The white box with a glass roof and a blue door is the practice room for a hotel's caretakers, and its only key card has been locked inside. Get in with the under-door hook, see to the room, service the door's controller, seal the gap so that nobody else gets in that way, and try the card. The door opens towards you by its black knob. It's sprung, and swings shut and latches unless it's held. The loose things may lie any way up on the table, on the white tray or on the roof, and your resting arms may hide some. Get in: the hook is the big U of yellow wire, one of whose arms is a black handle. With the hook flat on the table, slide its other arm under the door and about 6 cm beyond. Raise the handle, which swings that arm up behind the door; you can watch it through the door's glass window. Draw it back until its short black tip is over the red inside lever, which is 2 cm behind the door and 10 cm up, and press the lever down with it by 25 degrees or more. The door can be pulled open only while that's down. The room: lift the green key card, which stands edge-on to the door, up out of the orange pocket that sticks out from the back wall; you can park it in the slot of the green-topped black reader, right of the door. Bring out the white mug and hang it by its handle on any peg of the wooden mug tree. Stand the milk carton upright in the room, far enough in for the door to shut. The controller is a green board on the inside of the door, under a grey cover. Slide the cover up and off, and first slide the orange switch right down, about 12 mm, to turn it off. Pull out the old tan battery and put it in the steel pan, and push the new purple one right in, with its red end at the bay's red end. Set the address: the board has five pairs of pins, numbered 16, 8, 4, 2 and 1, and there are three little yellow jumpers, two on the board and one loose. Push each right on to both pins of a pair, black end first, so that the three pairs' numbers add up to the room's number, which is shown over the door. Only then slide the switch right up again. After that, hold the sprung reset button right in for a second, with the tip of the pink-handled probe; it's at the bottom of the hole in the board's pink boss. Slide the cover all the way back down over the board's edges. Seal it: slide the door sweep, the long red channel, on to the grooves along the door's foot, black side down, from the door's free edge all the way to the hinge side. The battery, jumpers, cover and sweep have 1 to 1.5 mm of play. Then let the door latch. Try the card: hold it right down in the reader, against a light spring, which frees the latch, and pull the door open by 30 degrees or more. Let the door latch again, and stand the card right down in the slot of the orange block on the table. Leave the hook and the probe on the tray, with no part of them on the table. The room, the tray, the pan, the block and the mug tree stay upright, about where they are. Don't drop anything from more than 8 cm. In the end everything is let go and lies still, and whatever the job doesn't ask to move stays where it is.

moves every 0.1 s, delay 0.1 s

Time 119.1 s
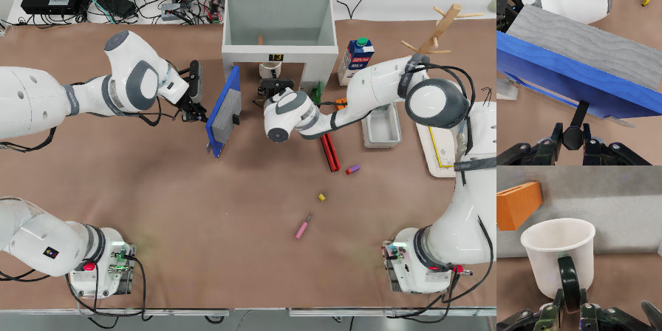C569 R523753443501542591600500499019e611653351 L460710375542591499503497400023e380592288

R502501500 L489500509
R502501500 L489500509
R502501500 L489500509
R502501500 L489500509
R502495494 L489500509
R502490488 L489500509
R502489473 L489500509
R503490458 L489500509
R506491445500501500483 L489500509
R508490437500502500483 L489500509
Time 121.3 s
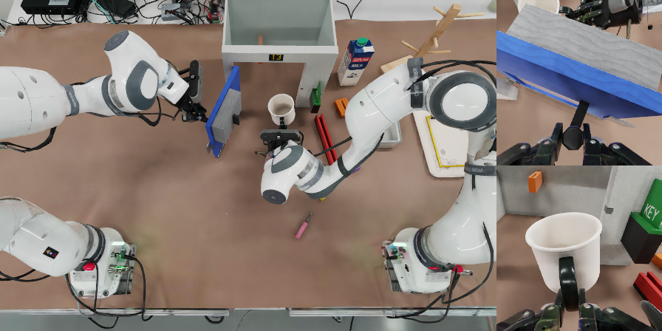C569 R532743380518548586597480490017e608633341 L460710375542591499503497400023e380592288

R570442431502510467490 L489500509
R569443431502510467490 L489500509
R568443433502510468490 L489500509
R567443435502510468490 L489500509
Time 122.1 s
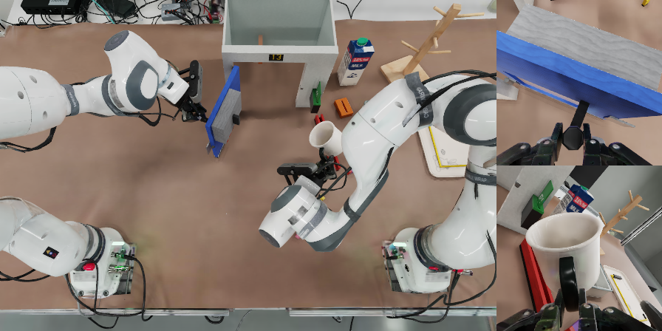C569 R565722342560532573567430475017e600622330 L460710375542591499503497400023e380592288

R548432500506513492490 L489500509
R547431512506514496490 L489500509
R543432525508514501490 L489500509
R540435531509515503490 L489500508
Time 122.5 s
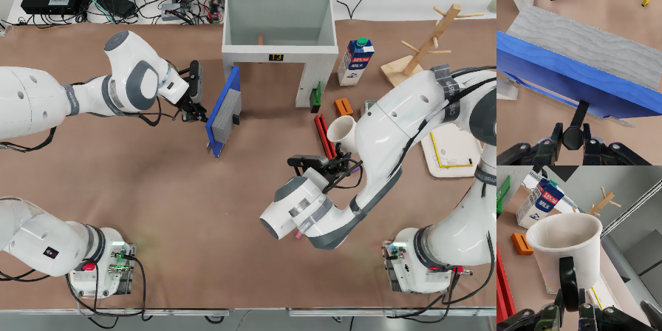C569 R575706343571529564560429465017e609614326 L460710375542591499503497400023e380592288

R536440535509514506490 L489500509
R531445534508513507490 L489500509
R527447536508513509490 L489500509
R523446539509513510490 L489500509
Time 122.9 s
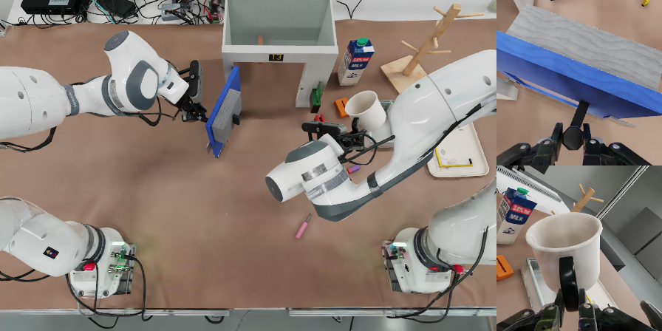C569 R582694354576533556562436454017e623607322 L460710375542591499503497400023e380592288

R520443547510514512490 L489500509
R518440553511515514490 L489500509
R518437559511516515490 L489500508
R518436562510517517490 L489500509
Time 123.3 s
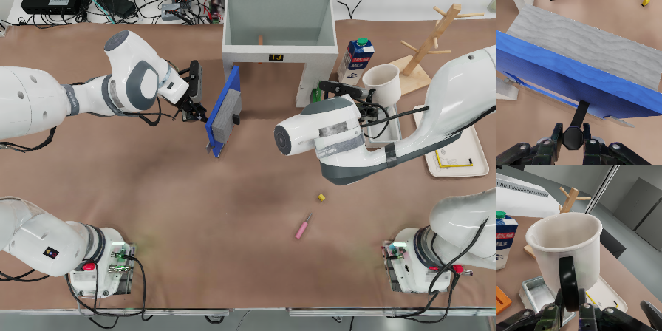C569 R587680369578541547563451439017e636603319 L460710375542591499503497400023e380592288

R517437564510517518490 L489500509
R516439564509517519490 L489500509
R516449563507514519490 L489500509
R516458561506512519490 L489500508
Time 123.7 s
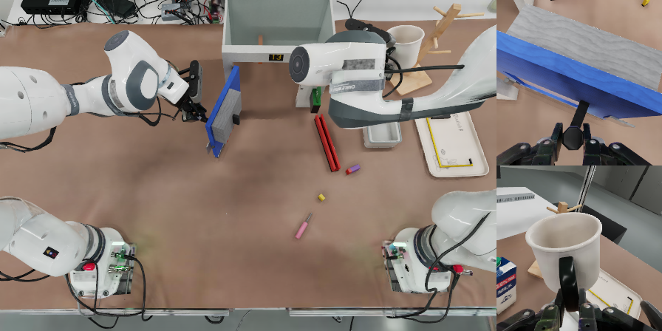C569 R593663390576552538558470424017e644603318 L460710375542591499503497400023e380592288

R518475559504507517490 L489500509
R519489558503504515490 L489500509
R520509556501498513490 L489500509
R520523553500494511490 L489500509
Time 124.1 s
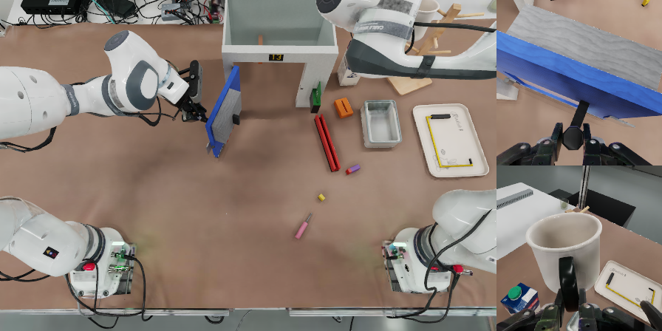C569 R600656410568564536556486419017e650606321 L460710375542591499503497400023e380592288

R521540550499489509490 L489500509
R522552548498486507490 L489500509
R523564545497482506490 L489500508
R522572543497480505490 L489500509
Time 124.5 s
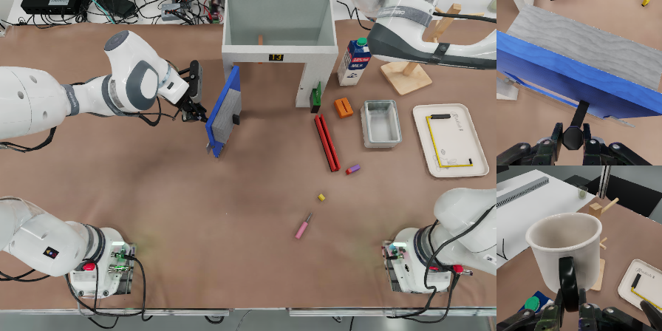C569 R607667428557571541565492424016e660613325 L460710375542591499503497400023e380592288

R521575541496478505490 L489500509
R521575540496478505490 L489500509
R519571539496478506490 L489500509
R518568538497479506490 L489500509
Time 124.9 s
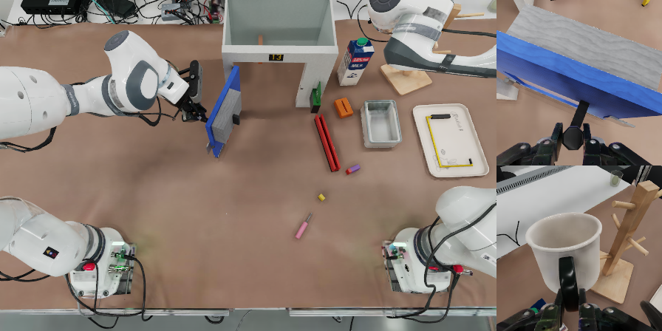C569 R616690444543576549579494440016e673624329 L460710375542591499503497400023e380592288

R516562536497480505490 L489500509
R514558534498481505490 L489500509
R511547531498484504490 L489500508
R508537528498487504490 L489500509
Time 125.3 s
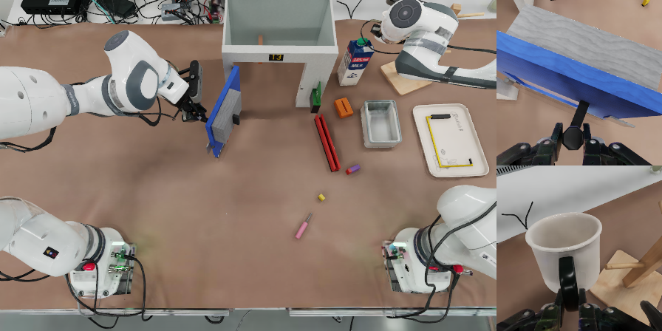C569 R625714456527580554591498459016e683638331 L460710375542591499503497400023e380592288

R502519519499492503490 L489500509
R497504511500495501490 L489500509
R493494505 L489500509
R491489501 L489500508
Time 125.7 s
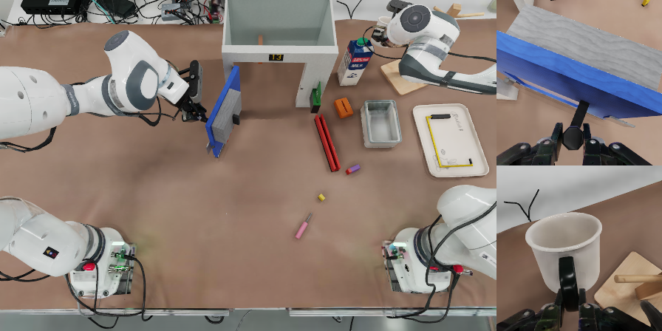C569 R628722461521582554593500464016e686646333 L460710375542591499503497400023e380592288

R492489501 L489500509
R492489500 L489500508
R493489501 L489500509
R494489501 L489500509
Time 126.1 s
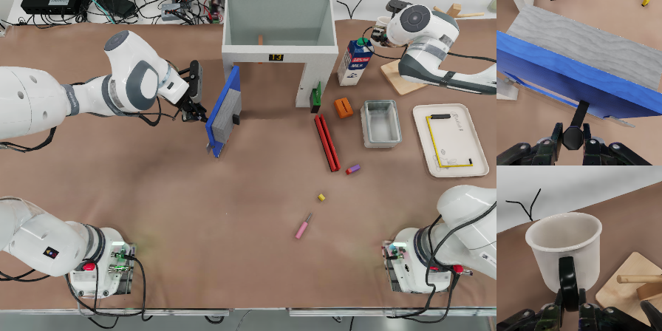C569 R627722461520582554594500465016e686646333 L460710375542591499503497400023e380592288

R494489501 L489500509
R494489501 L489500509
R494489500 L489500509
R495490500 L489500509
R498492500 L489500509
R500494499 L489500509
R502495499 L489500509
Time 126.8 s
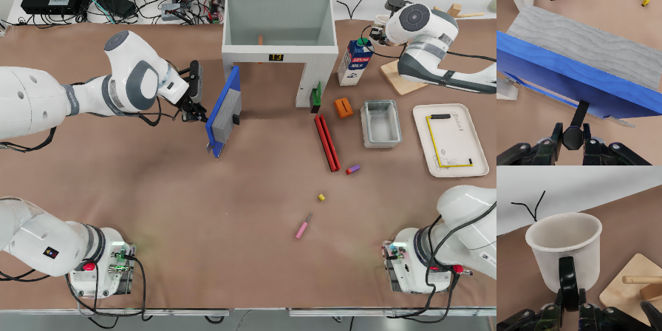C569 R625720461519581555594501466016e686646333 L460710375542591499503497400023e380592288

R502495499 L489500509
R502495499 L489500508
R502495499 L489500509
R502496499 L489500509
R502496499 L489500509
R501497498 L489500509
R501499498 L489500509
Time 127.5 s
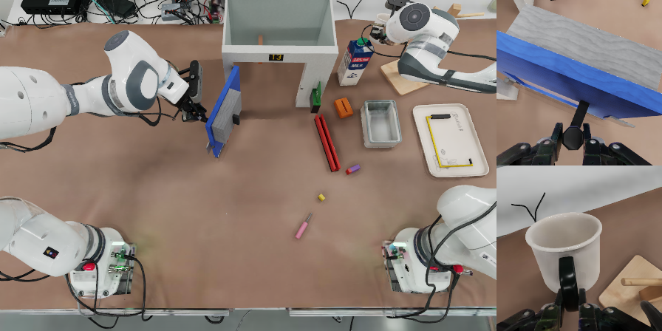C569 R625719462520581555594500466016e686645333 L460710375542591499503497400023e380592288

R501500498 L489500509
R501501497 L489500509
R501501497 L489500509
R501501497 L489500509
R501501497 L489500509
R501501497 L489500509
R501501497 L489500509
R501500498 L489500509
R500500498 L489500509
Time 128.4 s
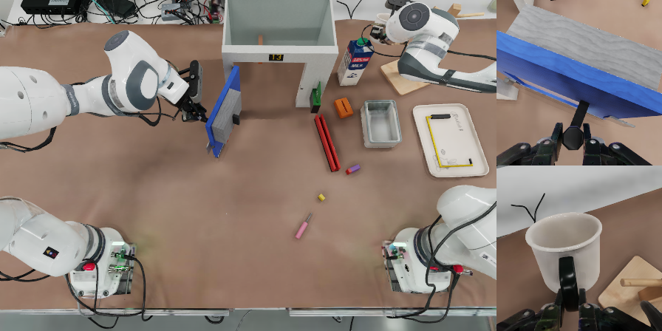C569 R625719462520581555594500466016e686645333 L460710375542591499503497400023e380592288

R500500498 L489500509
R504506500500499501490 L489500509
R509512503499498501490 L489500509
R512513502 L489500509
R513513502 L489500509
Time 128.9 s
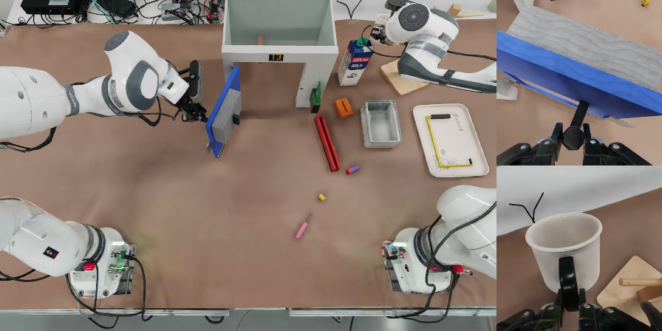C569 R626720461521581555594498466016e686645333 L460710375542591499503497400023e380592288

R509508503501498503490 L489500509
R504505503501498503490 L489500509
R500504502501498503490 L489500509
R498504502501498503490 L489500509
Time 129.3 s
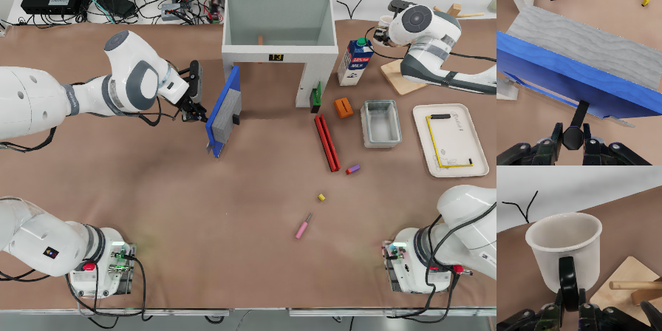C569 R630722462522581554594498466016e687645332 L460710375542591499503497400023e380592288

R497504502501498503490 L489500509
R497504502501498503490 L489500509
R497504501500498503490 L489500508
R497504501500498503490 L489500508
R498504501500498502490 L488500509
R498504501500498502490 L488500509
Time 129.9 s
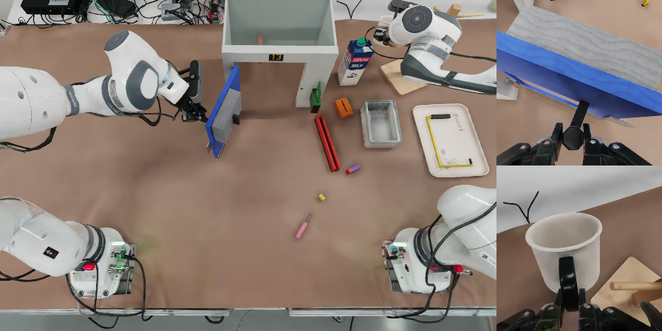C569 R630722462521581555594498467016e687645332 L460710375542591499503497400023e380592288

R498504501500498502490 L488500509
R498504501500498503490 L489500508
R498504501500499503490 L489500508
R499504501 L489500508
R499504501 L489500508
R504507497 L489500508
R510510494500498503490 L489500508
R515512492500498503490 L489500509
R517512489500498503490 L489500509
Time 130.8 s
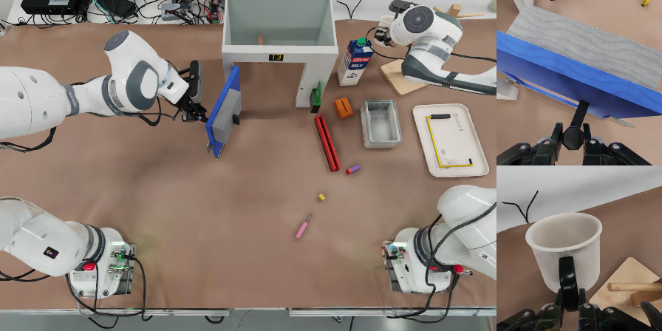C569 R631723462521581555594498467016e688645332 L460710375542591499503497400023e380592288

R516512489500498503490 L489500509
R514510489500498502490 L489500509
R512509490500498502490 L488500509
R511509491500498502490 L489500509
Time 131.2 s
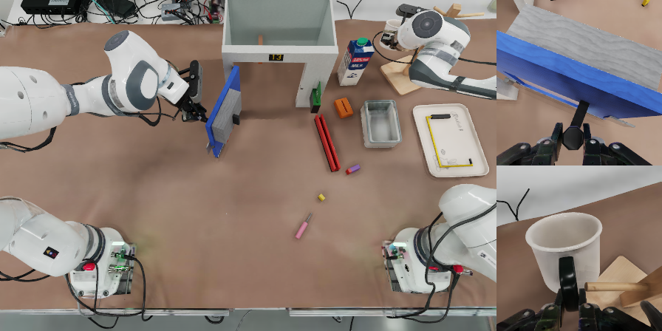C569 R638725459521581554594498467016e691646328 L460710375542591499503497400023e380592288

R511509491500498503490 L489500508
R511509491501498503490 L489500508
R511508492501498503490 L489500509
R510508492501498503490 L489500509
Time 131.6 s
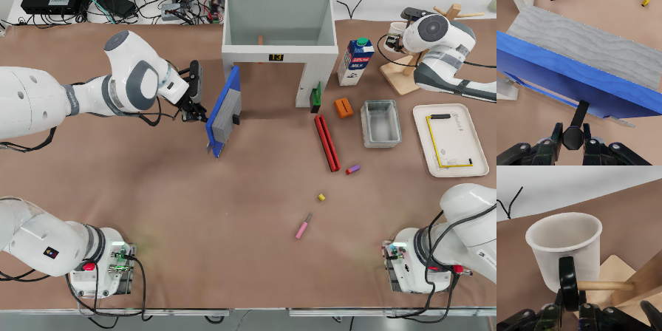C569 R642727458521581554594498467016e693646326 L460710375542591499503497400023e380592288

R508507492500498503490 L488500509
R505506493500498503490 L488500509
R501505495500498503490 L489500509
R498504496500498503490 L489500508
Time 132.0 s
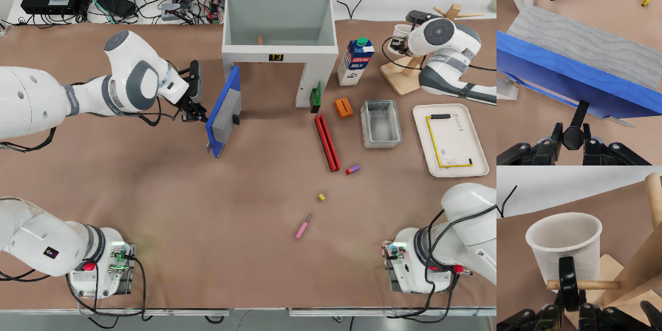C569 R647728456521581554594498467016e695646323 L460710375542591499503497400023e380592288

R495504497500498503490 L489500508
R495503497501498503490 L489500508
R495503498501498503490 L489500508
R495503498501498503490 L488500509
R496504498500498503490 L489500508
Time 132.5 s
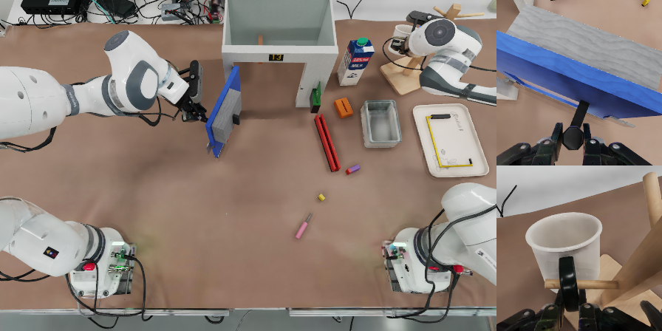C569 R647728456521581555594498467016e696646323 L460710375542591499503497400023e380592288

R496504497500498503490 L488500509
R496504497500499503490 L488500508
R496503497500499503490 L489500508
R495503497500499503490 L489500508
R496503497500499503490 L489500508
R495503497500499503490 L488500508
R496505497500499503490 L488500509
R496507497500499503490 L488500509
R495509497500499503490 L488500508
R495511498500499503490 L489500508
R494509498501499503520 L489500508
R494507499501499504520 L489500508
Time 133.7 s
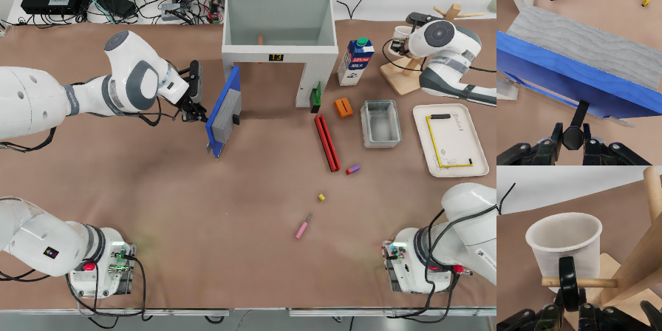C569 R647729456521581554595497468016e696646323 L460710375542591499503497400023e380592288

R493506499501499504520 L489500508
R493506498500499504511 L489500508
R495508497500500504500 L488500508
R495508497500500504500 L489500508
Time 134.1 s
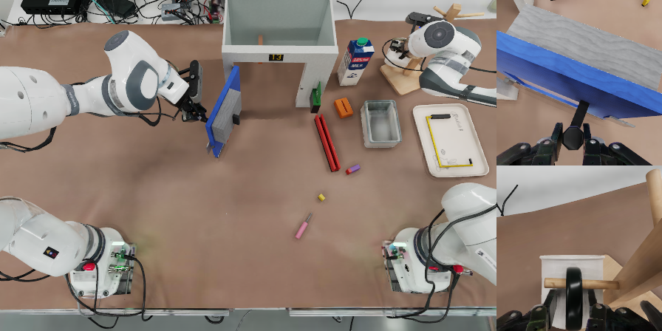C569 R647729456521581555595497468036e696646323 L460710375542591499503497400023e380592288

R495508497500500504500 L489500508
R495508497500500504500 L489500508
R495509497499500504500 L488500508
R496509497499500504500 L488500508
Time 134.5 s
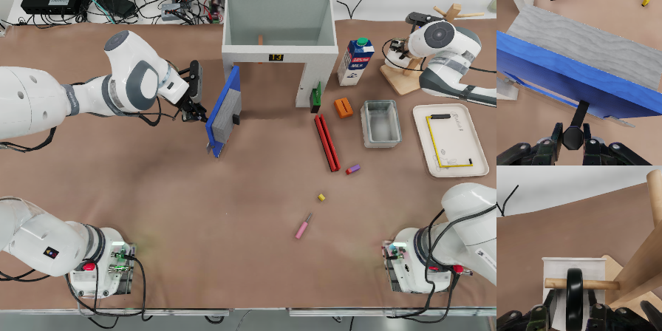C569 R646729456520580556595498469036e696646323 L460710375542591499503497400023e380592288

R496508497499500504500 L488500509
R495502493499500503500 L488500508
R494497489 L489500508
R492488483499500502540 L489500508
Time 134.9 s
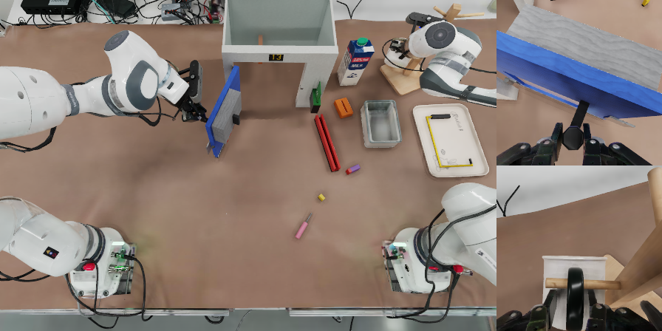C569 R646729456520581556595499469036e697646323 L460710375542591499503497400023e380592288

R491479477499501502540 L488500508
R490469470499499500540 L488500509
R489463463498498497535 L488500509
R481468460496486485522 L488500508
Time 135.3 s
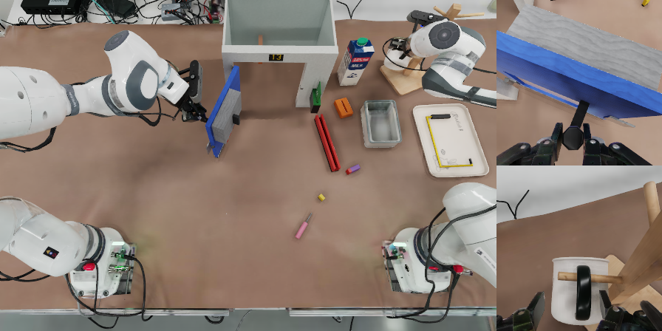C569 R643722453517580558596501471069e698645320 L460710375542591499503497400023e380592288

R474474458495474472510 L489500508
R466482459495463460500 L489500508
R463485461496458453500 L489500508
R463484463498453446500 L488500508
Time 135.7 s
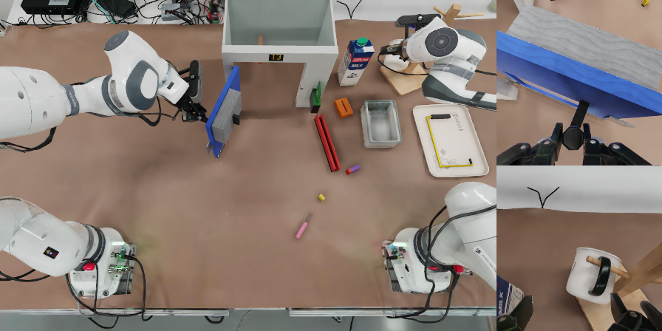C569 R632715444517577562598479499085e697637315 L460710375542591499503497400023e380592288

R463482464499451442500 L488500508
R466481464500453441500 L488500508
R469480464501456442500 L489500508
R475481465502462443500 L488500508
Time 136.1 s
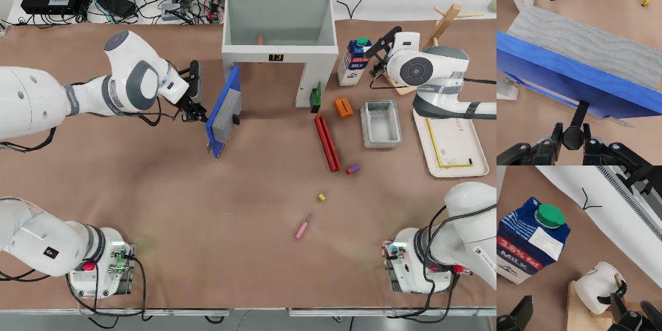C569 R618711434520567571563435543085e689624313 L460710375542591499503497400023e380592288

R481481465502467444500 L488500508
R487483467504471444500 L488500508
R491483469505473444500 L488500508
R493489477505472443500 L488500508
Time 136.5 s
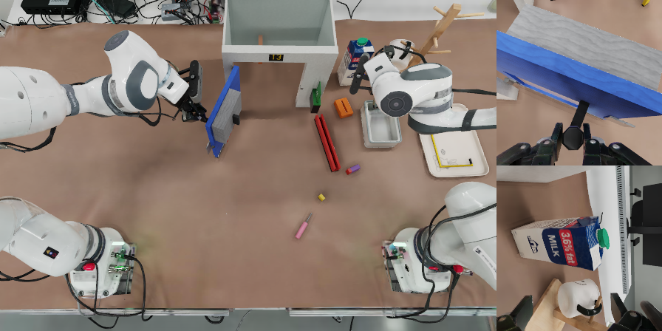C569 R609708423523555580504417556085e677611310 L460710375542591499503497400023e380592288

R493493484505471441500 L488500508
R493499495504470441500 L488500508
R490501504503469442500 L488500508
R489503511502472448500 L488500508
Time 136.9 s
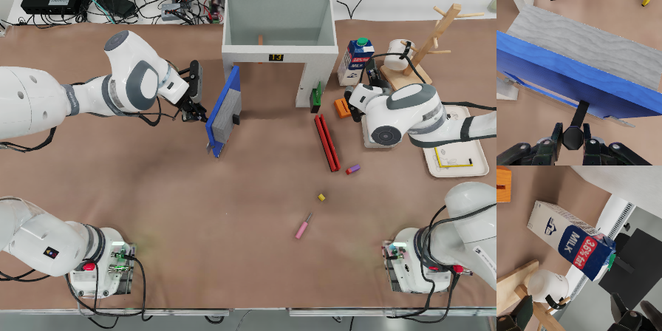C569 R605708417521540589443431545085e664602306 L460710375542591499503497400023e380592288

R489503515502475455500 L489500508
R490501518502478461500 L488500508
R489500520501479464500 L488500508
R489499524501481468500 L488500508
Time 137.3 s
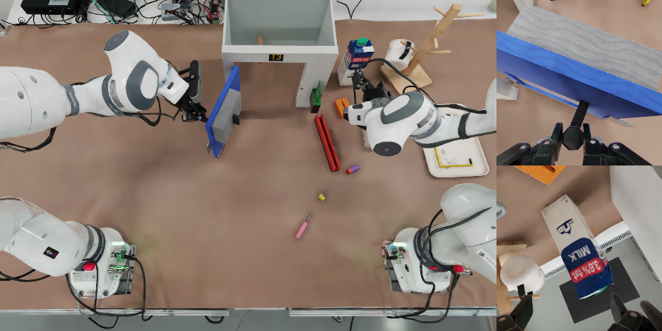C569 R602713418512533593409465524085e652599307 L460710375542591499503497400023e380592288

R489498526500482470500 L488500508
R492498528501487477500 L488500508
R493498529501491484500 L489500508
R494498529501495490500 L489500508
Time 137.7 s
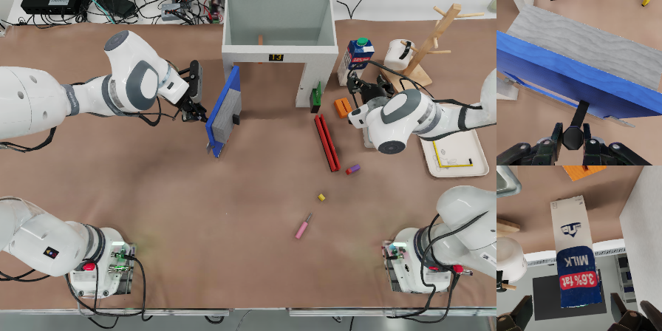C569 R600715422505532595401493508085e650600310 L460710375542591499503497400023e380592288

R493501528500496494500 L488500508
R494502527500498497500 L488500508
R496503527 L488500508
R496503524 L488500508
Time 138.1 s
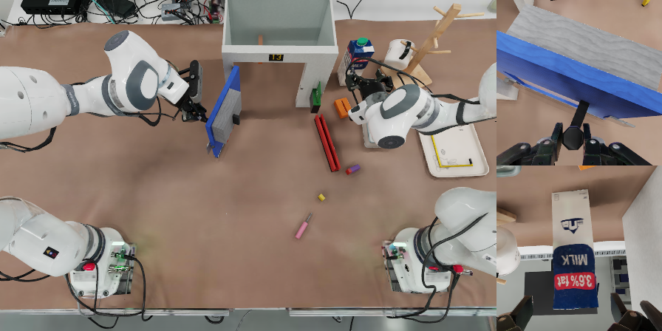C569 R600716427503531595400500504085e650602314 L460710375542591499503497400023e380592288

R496502522e504510515 L488500508
R496500517e501507511 L488500508
R496498514 L488500508
R496496512 L488500508
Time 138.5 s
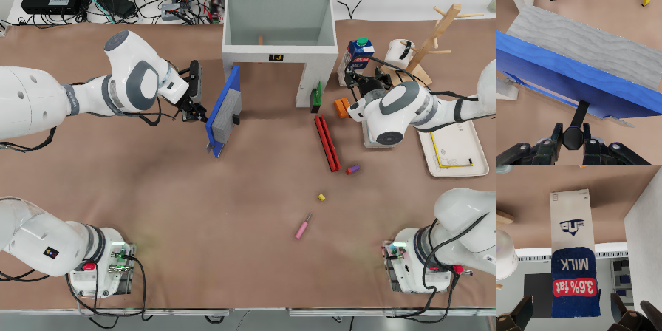C569 R600718430503531595400499504085e652604317 L460710375542591499503497400023e380592288

R497495511 L488500508
R497495511 L488500508
R497495511 L488500508
R497495511 L488500508
R497495511 L488500508
R497496511 L488500508
R497496509 L488500508
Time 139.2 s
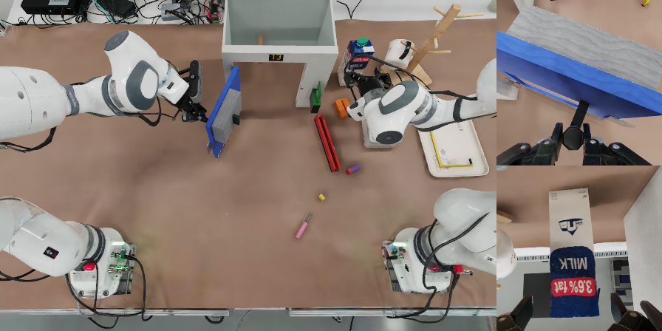C569 R599717431503531595400500504085e652604317 L460710375542591499503497400023e380592288

R498498506 L488500508
R499500504 L488500508
R500501503 L488500508
R500501503 L488500508
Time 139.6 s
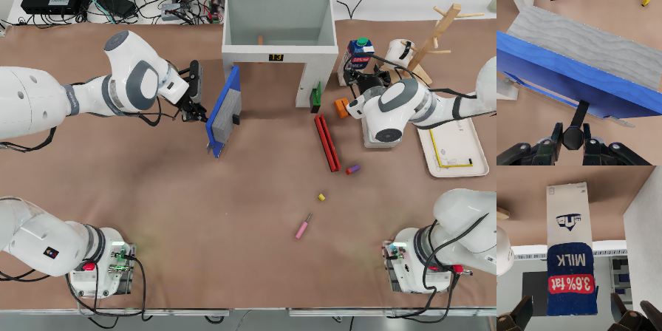C569 R599716432503530595400500503085e652604318 L460710375542591499503497400023e380592288

R500501503 L488500508
R499501503 L488500508
R499501502 L488500508
L488500508
L488500508
L488500508
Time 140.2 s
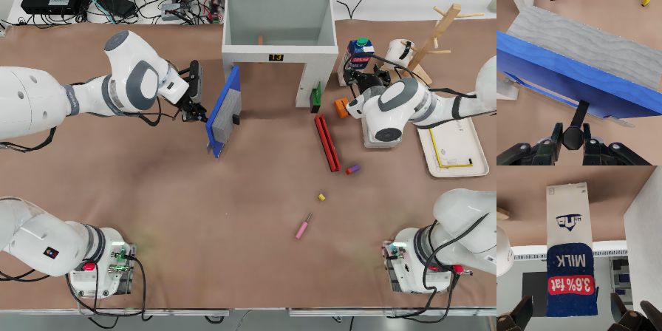C569 R599717433503531595400500503085e652605318 L460710375542591499503497400023e380592288

L488500508
L488500508
R501500508500499500500 L488500508
R502501516500497500500 L488500508
R503503522500496500500 L488500508
R504505526499496500500 L488500508
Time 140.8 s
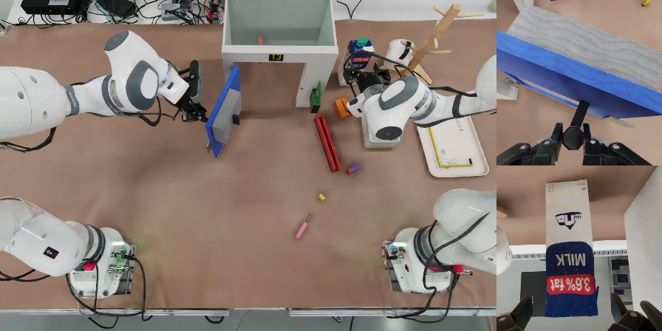C569 R599716435502530595400500502085e653605319 L460710375542591499503497400023e380592288

R502507525 L488500508
R499508524 L488500508
R496508522e503514517 L488500508
R495507520e500512515 L488500508
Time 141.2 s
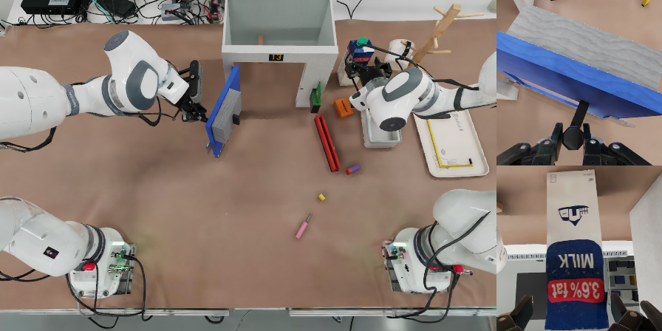C569 R601718442500531595400501500085e656609323 L460710375542591499503497400023e380592288

R495505517 L488500508
R496502515 L488500508
R497501512 L488500508
R498501510 L488500508
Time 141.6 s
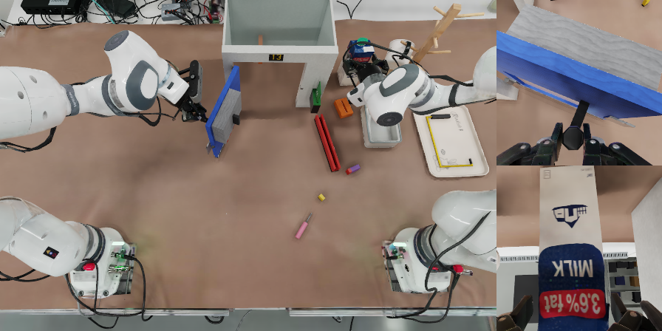C569 R600720447500532595400501500085e656612327 L460710375542591499503497400023e380592288

R498500506 L488500508
R498499504 L488500508
R498498502 L488500508
R498498501 L488500508
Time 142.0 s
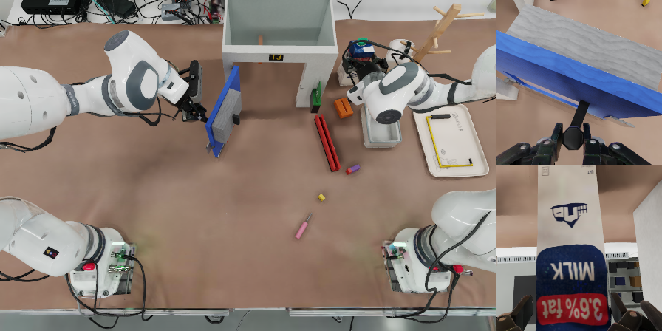C569 R600721449500532595400500500085e657614328 L460710375542591499503497400023e380592288

R498497500 L488500508
R498497500 L488500508
R498497500 L488500508
R498497500 L488500508
R498497500 L488500508
R498497500 L488500508
R498498500 L488500508
R499498500 L488500508
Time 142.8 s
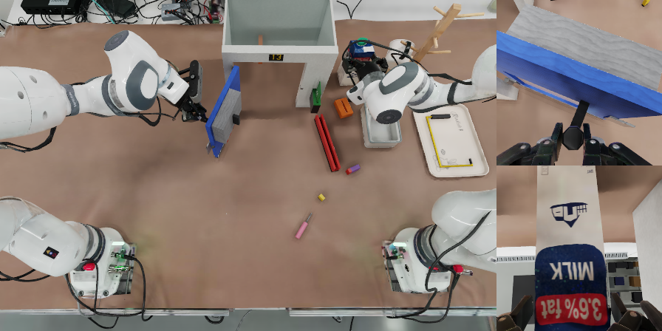C569 R600721449499532595400501499085e657614328 L460710375542591499503497400023e380592288

R499498500 L488500508
L488500508
L488500508
R499499500501500501460 L488500508
R499499500501500501460 L488500508
R500499499500500501460 L488500508
R500500499500500501460 L488500508
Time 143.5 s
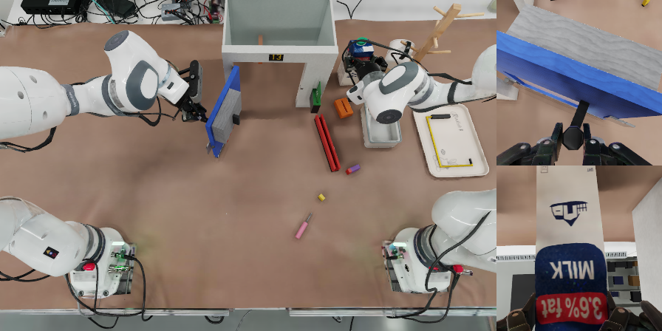C569 R600720449499531595400501499070e657614328 L460710375542591499503497400023e380592288

R500500499500500501460 L488500508
R500500499500500501460 L488500508
L488500508
L488500508
L488500508
L488500508
R500492499 L488500508
R501485499 L488500508
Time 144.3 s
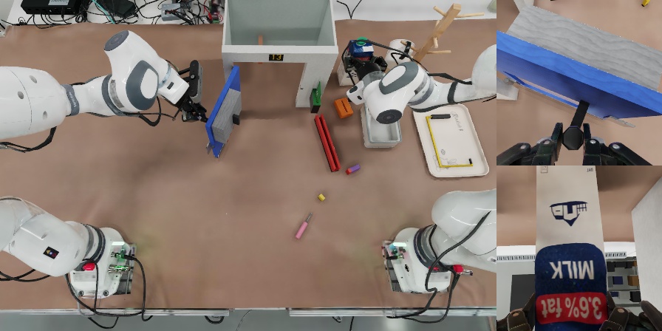C569 R600720449499531595400500499069e657614328 L460710375542591499503497400023e380592288

R500474497500501501490 L488500508
R502463495501503500490 L488500508
R502461477501510499490 L488500508
R501463460501517499490 L488500508
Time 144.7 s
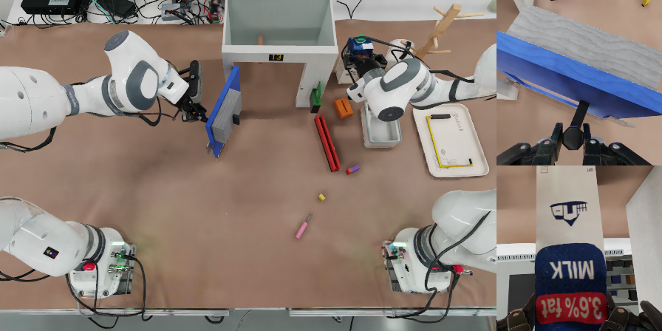C569 R598715449499531595400497500069e655611325 L460710375542591499503497400023e380592288

R498469442501522497490 L488500508
R499473432502524495490e436456446 L488500508
R502477429502524493490e435461445 L488500508
R505476431503524492490 L488500508
